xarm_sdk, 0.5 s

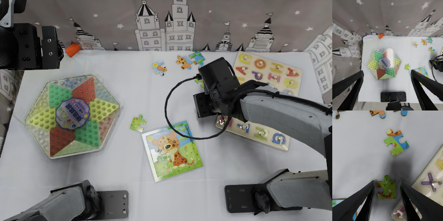R 279 -107 21, 36 9 -93, 22 -98 -1, 53. L 271 271 314, 47 0 -88, 0 -100 0, 98. Camera 10 38 684, 35 -3 -94, -4 -100 1
right.set_servo_cartesian([278.7, -106.6, 20.7, -179.4, -22.0, 12.4])
right.set_gripper_position(459)
left.set_servo_cartesian([271.1, 271.0, 313.6, 179.8, -28.1, 0.2])
left.set_gripper_position(850)

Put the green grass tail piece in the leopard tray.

right.set_servo_cartesian([275.2, -106.2, 13.2, -179.9, -20.5, 13.2])
right.set_gripper_position(460)
left.set_servo_cartesian([271.1, 271.0, 313.7, 179.7, -28.1, 0.3])
